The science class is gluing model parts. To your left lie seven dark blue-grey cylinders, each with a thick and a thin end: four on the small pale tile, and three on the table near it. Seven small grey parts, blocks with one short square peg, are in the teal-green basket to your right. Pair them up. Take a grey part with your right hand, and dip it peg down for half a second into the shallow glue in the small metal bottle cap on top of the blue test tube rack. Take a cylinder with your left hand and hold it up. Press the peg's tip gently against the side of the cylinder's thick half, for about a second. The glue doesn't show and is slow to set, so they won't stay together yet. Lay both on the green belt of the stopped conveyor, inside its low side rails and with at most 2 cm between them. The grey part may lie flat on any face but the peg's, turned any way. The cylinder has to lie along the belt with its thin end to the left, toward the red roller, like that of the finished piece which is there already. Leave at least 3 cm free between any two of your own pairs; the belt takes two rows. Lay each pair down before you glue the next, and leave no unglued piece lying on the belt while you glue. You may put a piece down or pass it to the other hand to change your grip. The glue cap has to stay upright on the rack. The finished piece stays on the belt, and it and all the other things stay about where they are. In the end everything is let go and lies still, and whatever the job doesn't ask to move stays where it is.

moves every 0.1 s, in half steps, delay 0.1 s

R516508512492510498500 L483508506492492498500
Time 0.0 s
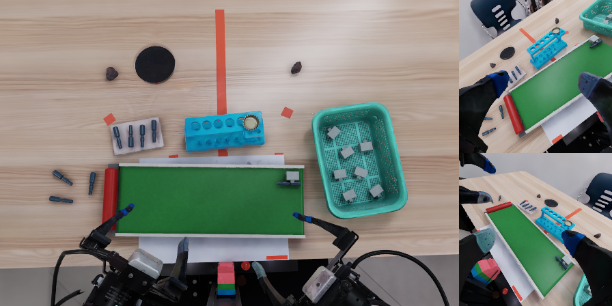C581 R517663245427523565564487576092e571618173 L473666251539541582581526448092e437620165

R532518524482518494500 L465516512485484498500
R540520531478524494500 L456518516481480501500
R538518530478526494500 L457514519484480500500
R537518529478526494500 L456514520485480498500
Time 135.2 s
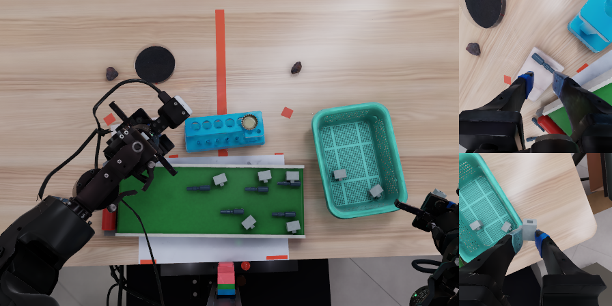C581 R590681260522587545594495465016e550647192 L463701295498594535572526436024e434638234

R529542466476468493490 L500504496500394461500
R526548467474468496490 L500504496501394459500
R522552474470468499490 L500516496499438474500
R520554477469470501490 L500526496498482492500e529518487
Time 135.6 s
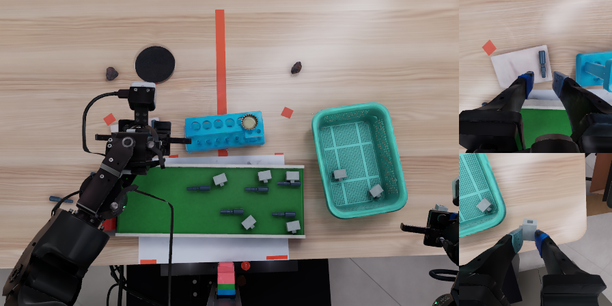C581 R595690253516593534599487489016e558643190 L462701295498594535600502500024e439644230

R517556487471470502490e565474520 L499520497e521512492
R516556493473470503490e567470528 L500510496
R513554494472472504490
R509546496475478506490
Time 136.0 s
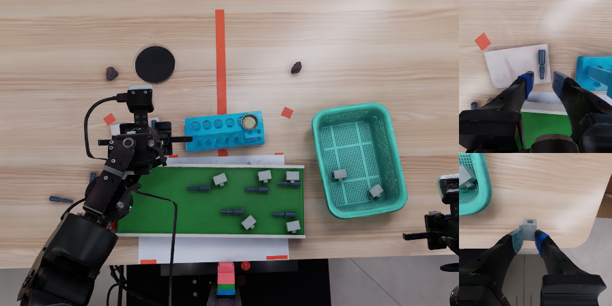C581 R598700251509598519598489513016e569639194 L463704294499594534600500504024e442646228

R508536502484482504490e536484537
R507520500490490501490e534478520
R506516497490492501490
R503516502492492502490
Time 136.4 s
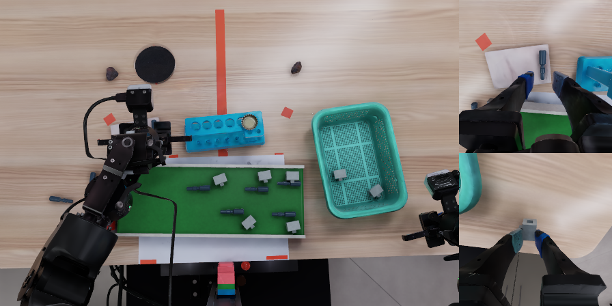C581 R598707251503600509597494525016e575636201 L462704295499594534600500505024e442646228

R502516504492490502490
R503514502492492502490e523484525
R505514503492492502490e524480526 Le509506493
R509514501491492499490 Le511506493
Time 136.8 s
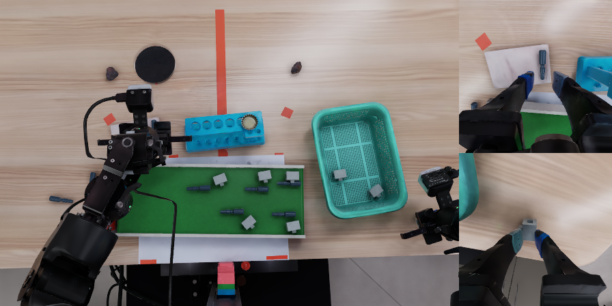C581 R598710252500600504595499531016e577636205 L462704295498594535600500505024e442646228

R506514501493492500490
R503508499496496500490
Re506494506
Re508492502
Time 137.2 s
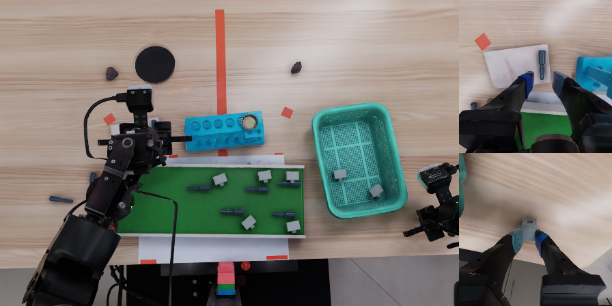C581 R599712253500600501594500534016e579635209 L463704295499594534600499505024e443646228

R500502496
hold
hold
hold
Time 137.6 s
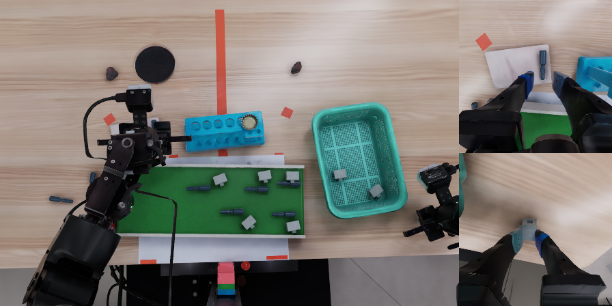C581 R599712253500600501594500535016e580634209 L462704295499594534600500505024e444646228

R500500500500500500525 L503510499500494500500
R501500498500500500525 L503518499500490500500
R501498498500500500519 L503522499500492500500
L497520501
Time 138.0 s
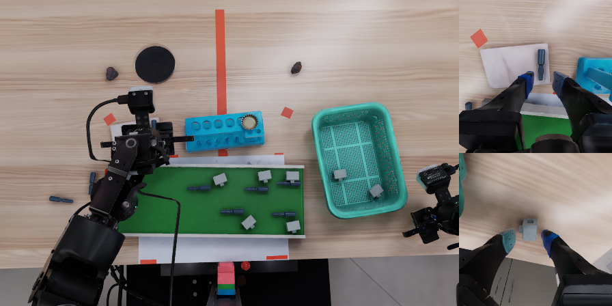C581 R599712253500600501594500535038e580633209 L463706294498594534600499508024e445647228

R505468503e526468495 L497518501
R510438506e539448488 L499514502
R520442505498496496500 L501508503
R507474504501542498500 L501506503503500499490
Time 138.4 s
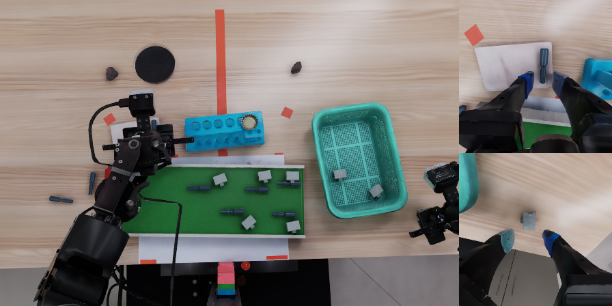C581 R600705253499600501594500534040e584629208 L463710294497594534600500509024e447647228

R499494502502588501500 L500506504503500499490
R497500498501606503500 L499506502500500500479
R496500502501608503500 L500504500500500500484
R496500502502608501500 L498504499498500499494
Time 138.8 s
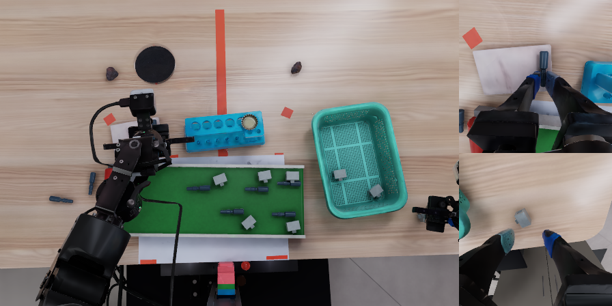C581 R601703253501600500597499475040e582630207 L463711295497593535600500509007e447647228

R495500504502606501500 L499502497498500499494
R495498504503606502500 L499486497497498501494e501502494
R496496507503608502500 L499470497e496502491
R496506507503562502500 L502456497509506496494
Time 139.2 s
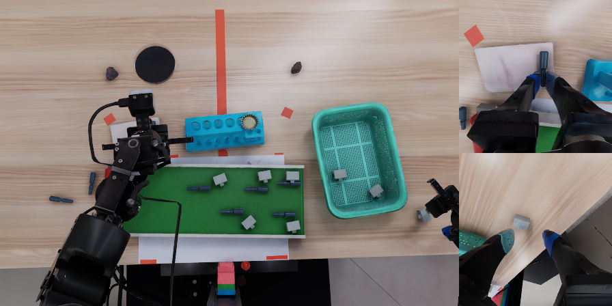C581 R601703252501600499551498414040e578636206 L462710294497594533600500509007e447648227

R497514510503516502500 L500450500519514495494
R500516504 L494458494515514497494
R498510503 L501472498511508497494
R498504503 L503476499514510496494
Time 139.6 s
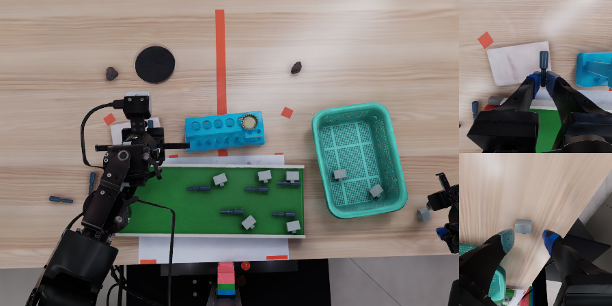C581 R601705252500600500535500406040e575638208 L462702293501592540600498502007e442648222

R498500503 L499480495514512496494
L499480495514512496494
L500480496514510496494
Re486510504 L499484497511508497494
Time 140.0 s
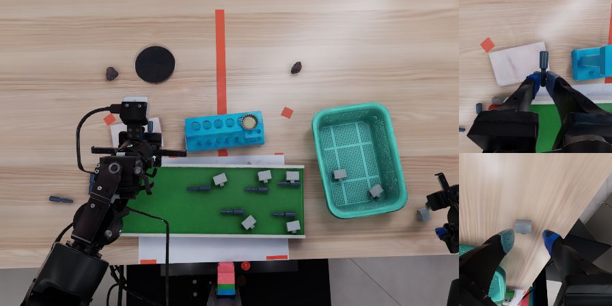C581 R600706252500600500534500406040e575638208 L462699291506588547600496495007e439647218

Re486512504 L499484497514512496494
R497500505 L499482497521518496494
L499486495518516497494
L500492496508508498494
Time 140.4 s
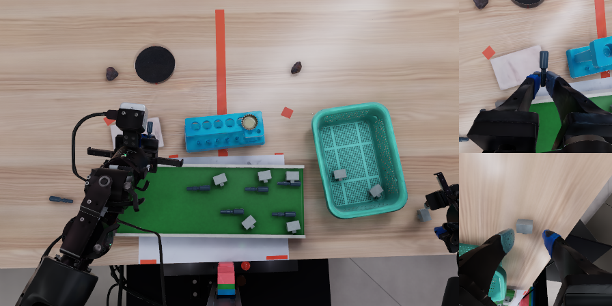C581 R600706253500600500535500406040e573639208 L462697290513583555599495485007e436646214

L501492503
L501490505
L500492504
L501492505
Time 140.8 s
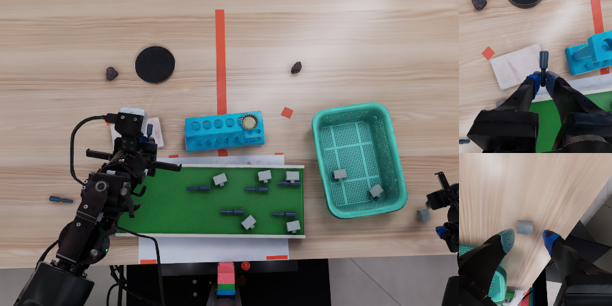C581 R601706253500600500535500406040e573639208 L462697290514582556598494483007e435646212

L501496503
L501496503
hold
hold
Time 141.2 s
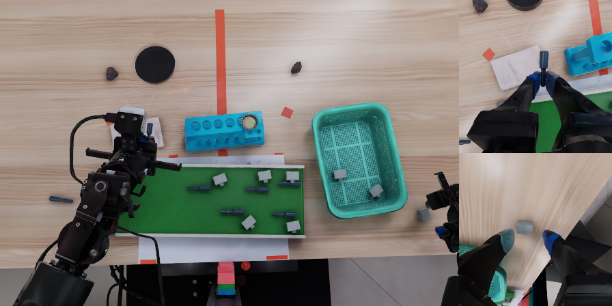C581 R601706253500600500535500406040e573640209 L462696290515581556598494483007e435646212

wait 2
R495500504500504500500
R492500509500508500500
R492500509500508500500
R496500507500508500500
R498502503500512500500
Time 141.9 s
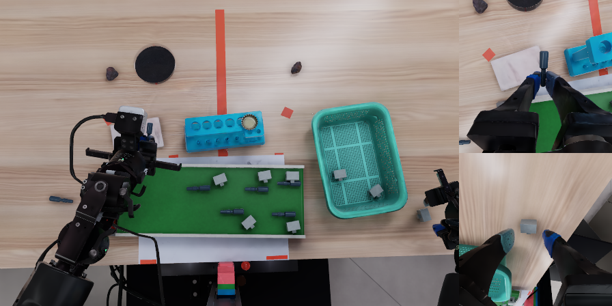C581 R600706254500600501531501405040e572640209 L462696290515581557598494483007e435646212

R498508503500508500500e483512509
R500514500e481514509
R497510501
hold
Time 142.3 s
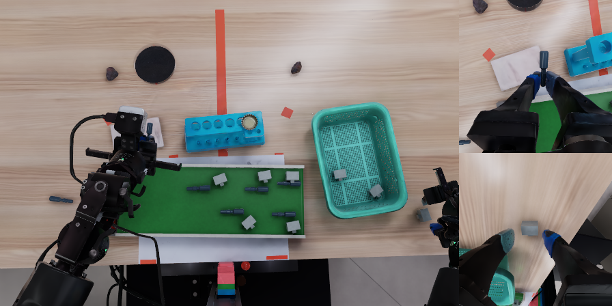C581 R599707255500600500527500404040e570642211 L462696290515581557598494483007e435646212

hold
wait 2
R502504501
R502510501
R502514501
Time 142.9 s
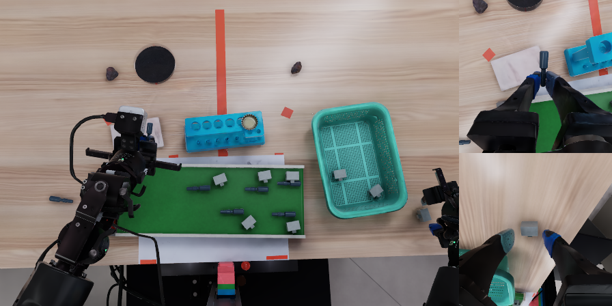C581 R599708255499600500527500404040e570642212 L462696290515581557598494483007e435646212

R499516502
R497514501
R497512501e483510509
R497510498500498500491e483510509
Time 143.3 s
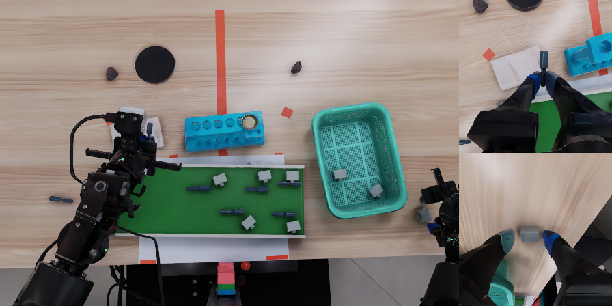C581 R600711255500600500527500404040e569643213 L462696290515581557598494483007e435646212

R495508501502500501491
R498506499500500500476
R500504500500500500481
R500502500500500500489
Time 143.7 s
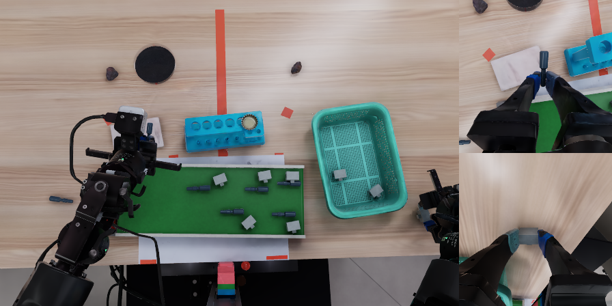C581 R599712255500600500528500404024e567644214 L462696290515581557598494483007e435646212

R500500500500500500490
R500484500500500500490
R500468500500500500490e494504490
R498442503510492494490e491506464
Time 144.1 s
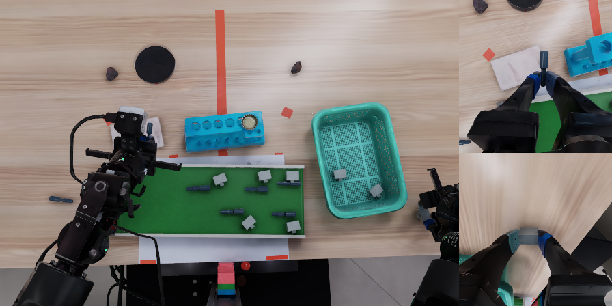C581 R599710255500600500528500404023e567644213 L462696290515581557598494483007e435646212

R493426508521486492490
R479424508526478487490
R472424516528476484490
R455432522529474487490
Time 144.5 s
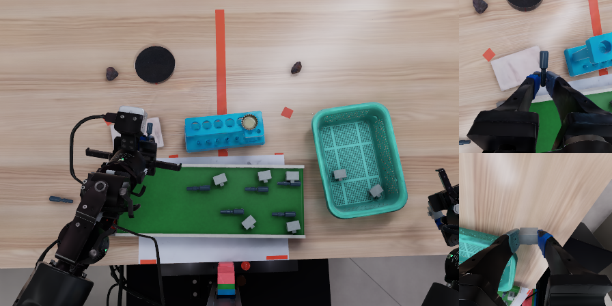C581 R597697257506599514538511408023e565645204 L462696290515581557598494483007e435646212

R451436524529472487490
R443442527530472488490
R442446528531472486490
R438456531529474487490
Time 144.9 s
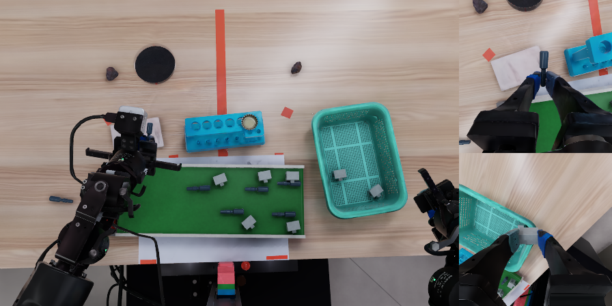C581 R587685262510593535556524421023e559645196 L462696290515581557598494483007e435646212

R436462530526476487490
R454476519517482494490
R455478518518482492490
R445476526523480488490
